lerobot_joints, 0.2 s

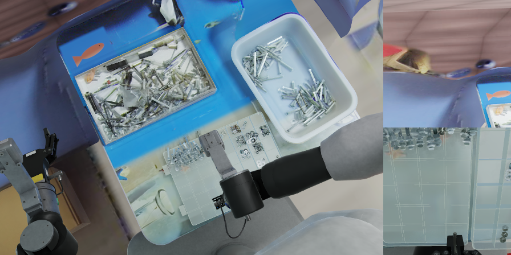R joints 18 25 -87 -82 111 3 -60, 162 -69 36, 0 0 -100, -19 -98 0, 3. L joints 9 15 9 -85 -13 17 -2, 479 230 195, 82 -12 -56, -15 -99 0, 70. Camera 164 38 1228, 15 -10 -98, -54 -84 0
{"right_j1.pos": 18.5, "right_j2.pos": 25.3, "right_j3.pos": -87.0, "right_j4.pos": -82.0, "right_j5.pos": 110.6, "right_j6.pos": 2.9, "right_j7.pos": -60.5, "right_grip.pos": 4, "left_j1.pos": 9.0, "left_j2.pos": 14.6, "left_j3.pos": 9.3, "left_j4.pos": -84.5, "left_j5.pos": -12.6, "left_j6.pos": 17.2, "left_j7.pos": -1.9, "left_grip.pos": 100}

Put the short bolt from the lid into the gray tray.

{"right_j1.pos": 20.1, "right_j2.pos": 25.8, "right_j3.pos": -86.3, "right_j4.pos": -81.4, "right_j5.pos": 110.5, "right_j6.pos": 3.9, "right_j7.pos": -58.9, "right_grip.pos": 0, "left_j1.pos": 9.0, "left_j2.pos": 14.6, "left_j3.pos": 9.3, "left_j4.pos": -84.5, "left_j5.pos": -12.6, "left_j6.pos": 17.2, "left_j7.pos": -1.9, "left_grip.pos": 100}
